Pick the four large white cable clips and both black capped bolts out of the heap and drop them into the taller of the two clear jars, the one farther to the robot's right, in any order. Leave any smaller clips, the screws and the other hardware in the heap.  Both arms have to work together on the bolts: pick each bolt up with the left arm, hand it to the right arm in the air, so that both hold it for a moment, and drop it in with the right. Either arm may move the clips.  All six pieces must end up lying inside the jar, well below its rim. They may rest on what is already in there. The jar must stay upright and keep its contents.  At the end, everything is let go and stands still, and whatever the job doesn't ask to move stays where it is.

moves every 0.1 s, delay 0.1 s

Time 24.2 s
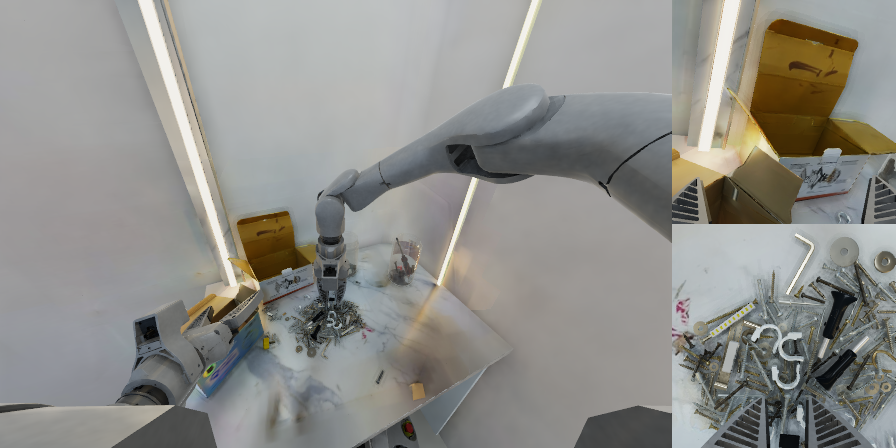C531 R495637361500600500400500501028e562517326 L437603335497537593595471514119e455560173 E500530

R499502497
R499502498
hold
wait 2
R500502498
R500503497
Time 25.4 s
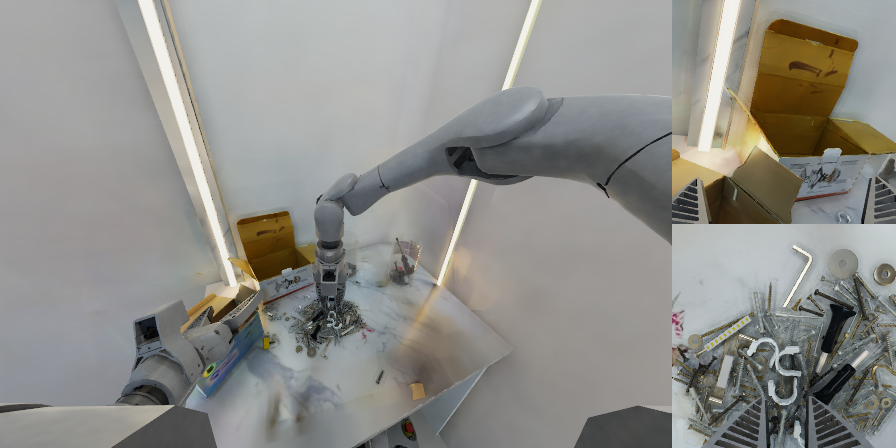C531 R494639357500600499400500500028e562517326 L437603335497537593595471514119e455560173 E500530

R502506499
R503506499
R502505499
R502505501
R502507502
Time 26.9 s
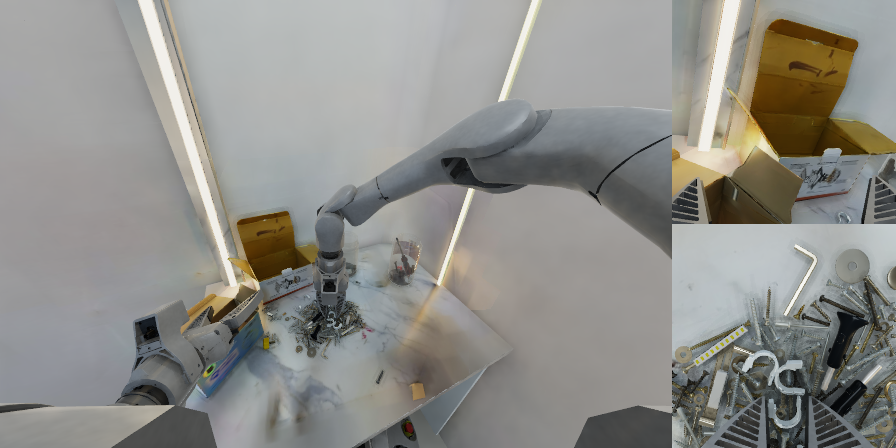C531 R494646356500600499400500500027e562520327 L437603335497537593595471514119e455560173 E500530

R502502502501500500491
R502501503501500500491
R503501504501500500491
R503500503501500500495
R503500503500500499495
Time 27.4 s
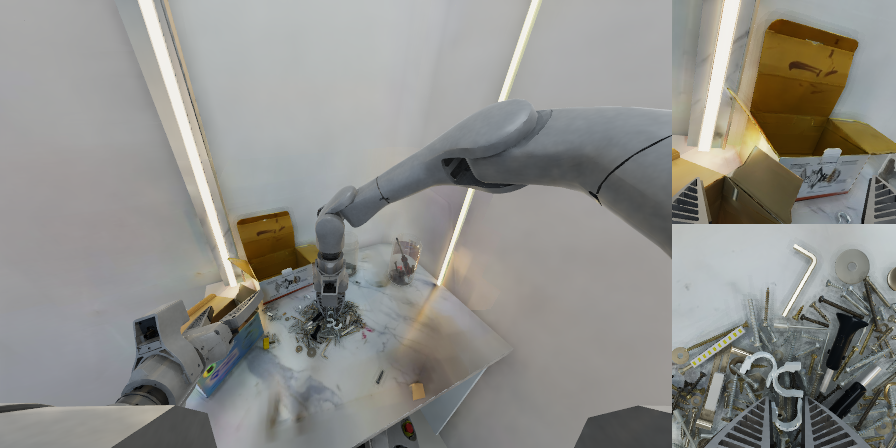C531 R494646356499600499400499500022e562520327 L437603335497537593595471514119e455560173 E500530

R502500503500500499495
R500501500500500500506
R500502498
hold
hold
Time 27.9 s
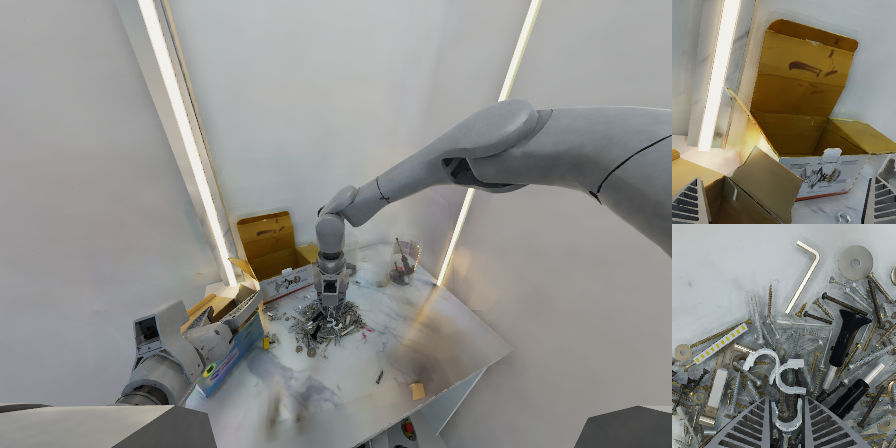C531 R495646356500600499400500500022e562519327 L437603335497537593595471514119e455560173 E500530

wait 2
R501486501500501500500
R501471501501503500500
R509455509501508500500
R520449517502511500500
R531452525503514501500
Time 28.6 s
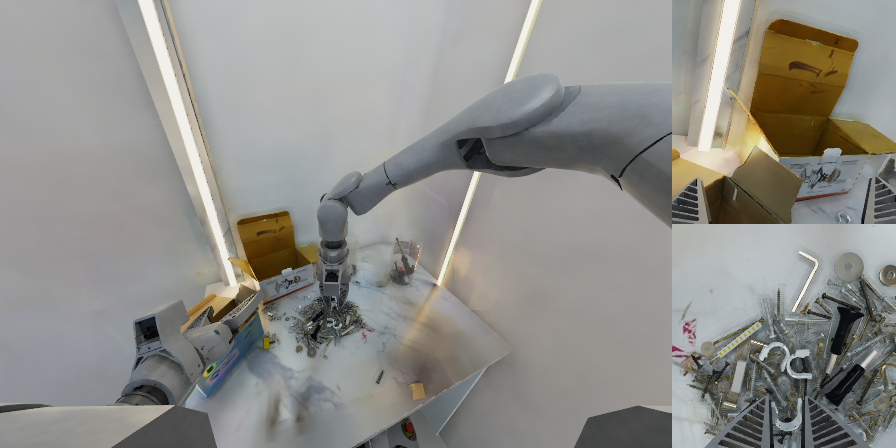C531 R500633358501600500400501509022e568512325 L437603335497537593595471514119e455560173 E500530

R537457528503516501500e537478491
R542460529503517500500e536483490
R540461528503517501500
R540461528503516501500
R541461528503517501500
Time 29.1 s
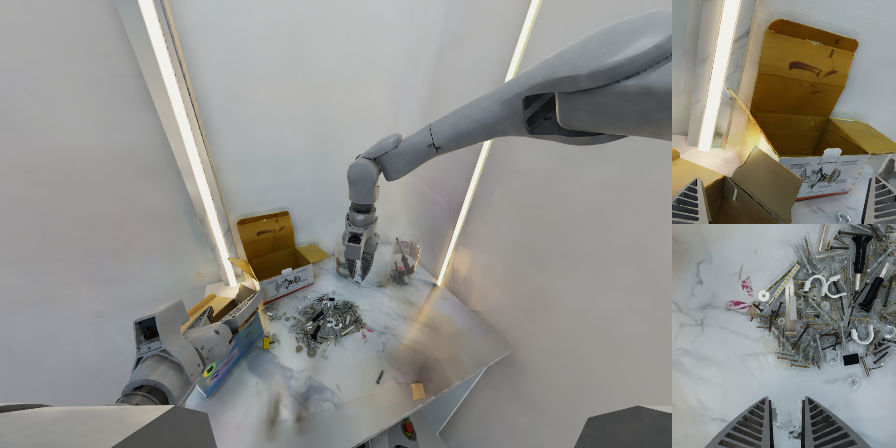C531 R520614372502600505406500535022e582502320 L437603335497537593595471514119e455560173 E500530

R540461528503517501500
R541461529503517501500
R535468525503514501500
R529475521502512500500e507486492
R526479518502511500500e503486493
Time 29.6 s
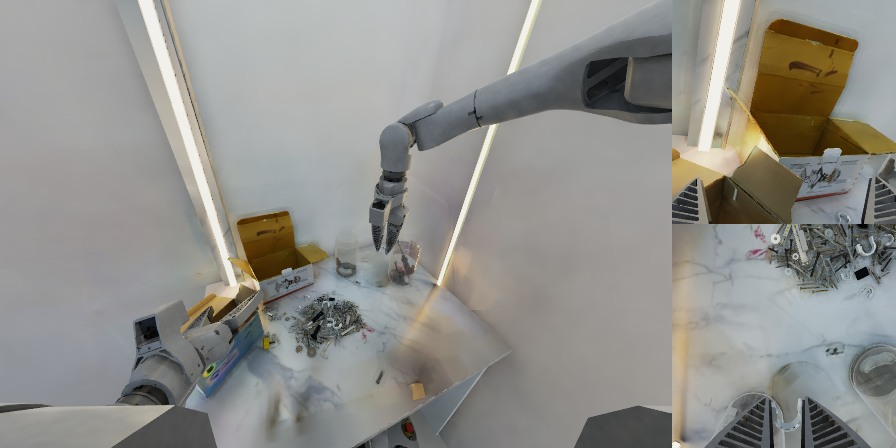C531 R539600383503600508419498558022e591496315 L437603335497537593595471514119e455560173 E500530

R516482514502507500500
R518490513502507501500
R526496516501509501500
R530497518501510501500
R521499511501507501500e501496498
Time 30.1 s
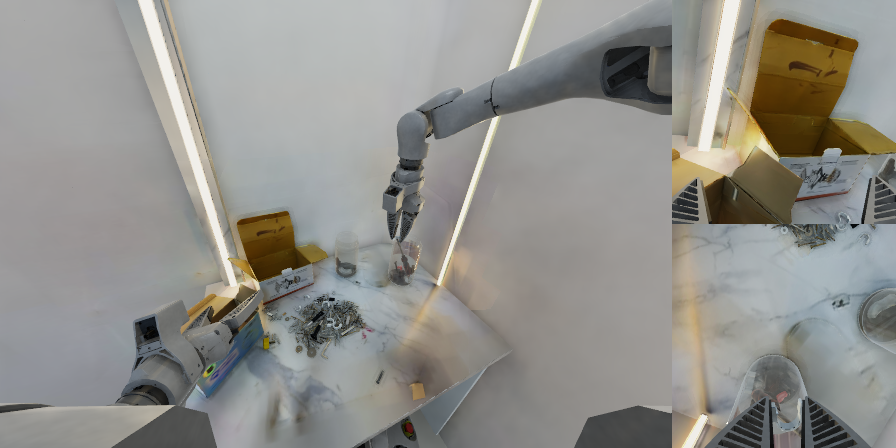C531 R552595392505599512428496569022e593494313 L437603335497537593595471514119e455560173 E500530

R516502507500506501500e500494498
R512497511501505501500
R512499510501505501500
R509502506501504501500
R507502505500503501500
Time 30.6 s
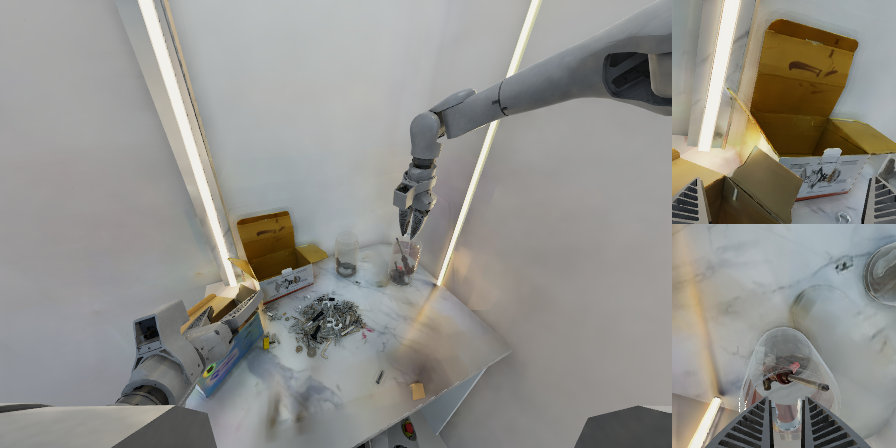C531 R560596396506599512434495575022e594494313 L437603335497537593595471514119e455560173 E500530

R506501504500503501500
R505502502e497495500
R503502502500502501500e496493500
R499496505
R500496504501501501500
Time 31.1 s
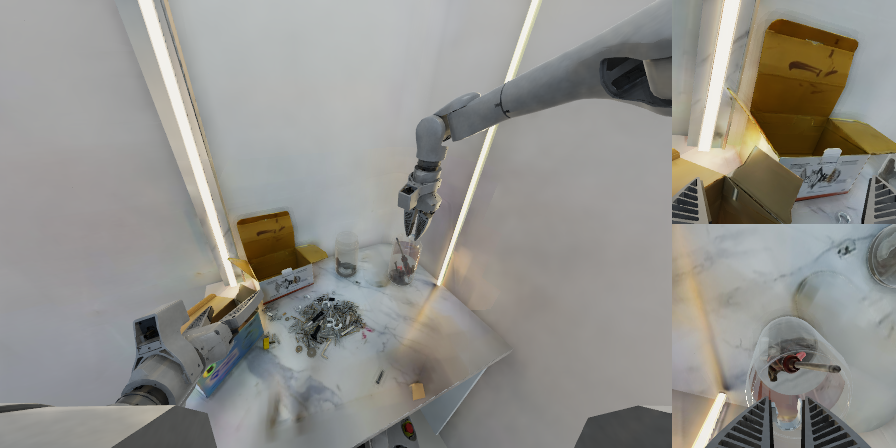C531 R564597397506599512437495577022e594493313 L437603335497537593595471514119e455560173 E500530

R501498503
R501499503500502501500
R499499502
R498500499e496496501
R497500499e497495500
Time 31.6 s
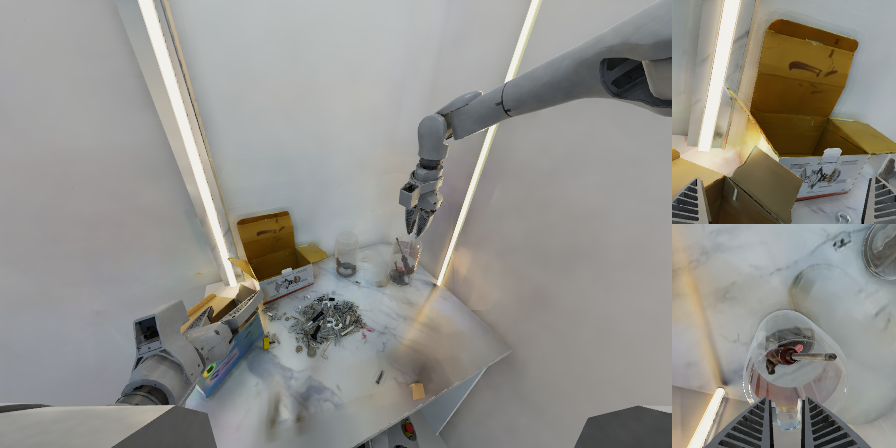C531 R566597398506599512439495579022e594493313 L437603335497537593595471514119e455560173 E500530

R495497502
R495497502
R495498501
R496499500
R497499500
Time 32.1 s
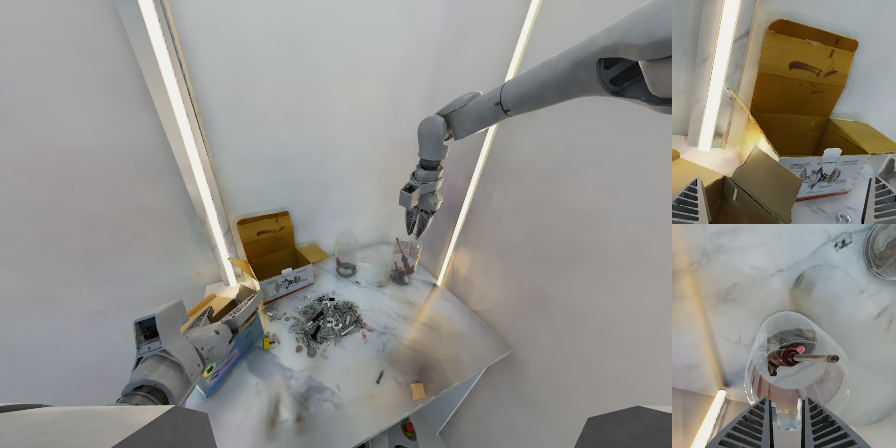C531 R565597398506599512438494579022e593493313 L437603335497537593595471514119e455560173 E500530

R498499501
hold
hold
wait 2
R500501500500500500514
R500501500500500500509
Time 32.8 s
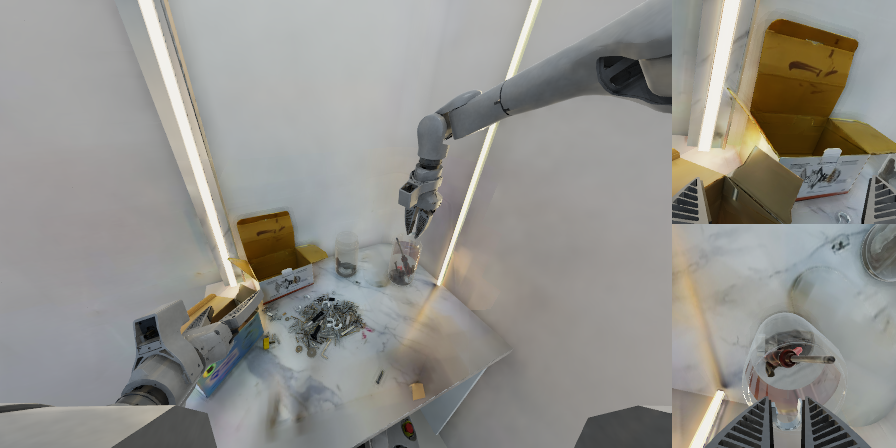C531 R565596398506599512438494578025e593492313 L437603335497537593595471514119e455560173 E500530

R500500500500500500505
hold
hold
hold
R489501494500502500500
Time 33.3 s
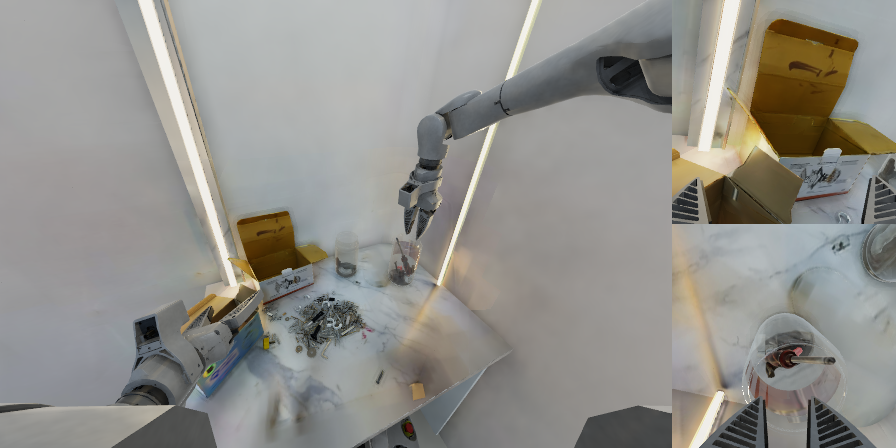C531 R565596398506599512438494578031e593492313 L437603335497537593595471514119e455560173 E500530

R477502487499505500500
R470502483499507500500
R470502482499507500500
R469502482499507501500
R471506482499507501500
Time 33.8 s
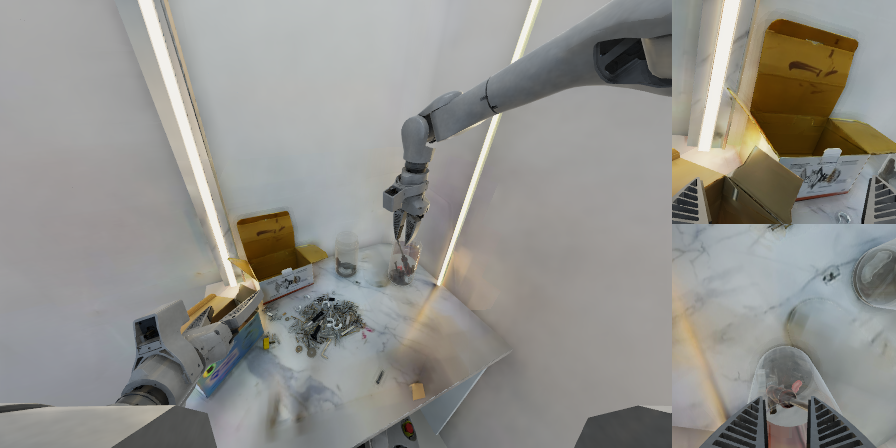C531 R550598390505599510447495585031e589488313 L437603335497537593595471514119e455560173 E500530

R473511482499507500500
R473513481499507500500
R474517481499507500500
R476520481499507500500
R477523480499507500500
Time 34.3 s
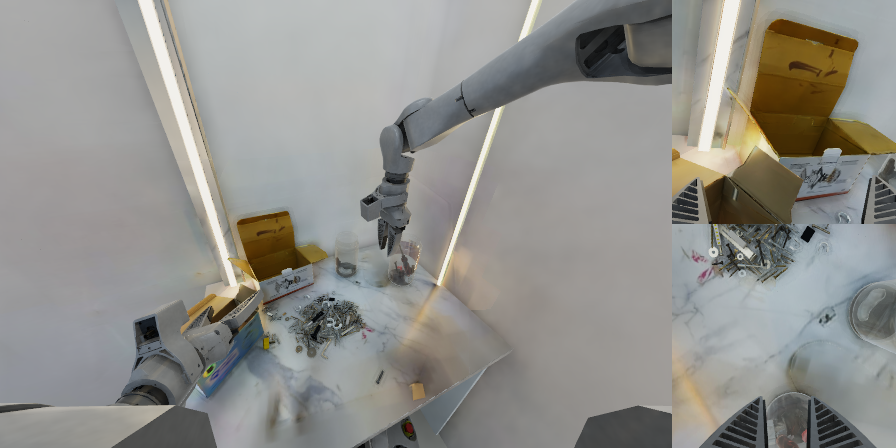C531 R536604381505600508459495591031e582487315 L437603335497537593595471514119e455560173 E500530

R477523480498507501500
R478523479498507501500
R478524479498507500500
R477524479498507500500e488517511
R477524479498507500500e489520511
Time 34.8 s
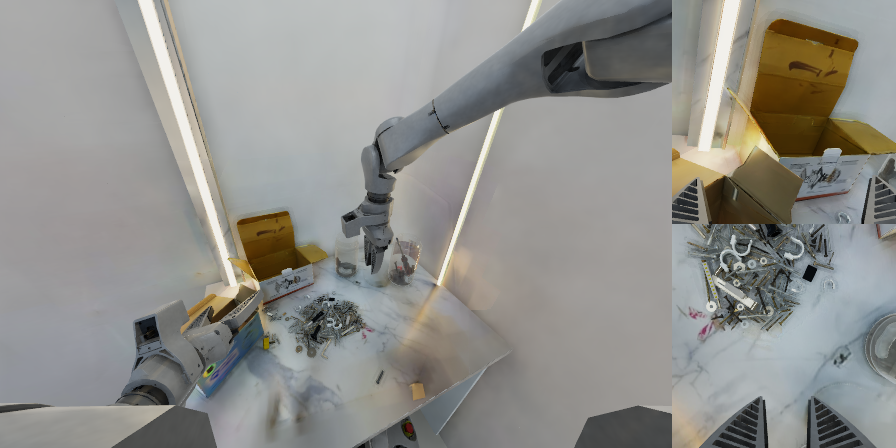C531 R523614372503600506471495595031e576490318 L437603335497537593595471514119e455560173 E500530

R479526478498508500500
R479525478498508500500
R478524478498507500500
R478524479498507500500
R477524479498507500500
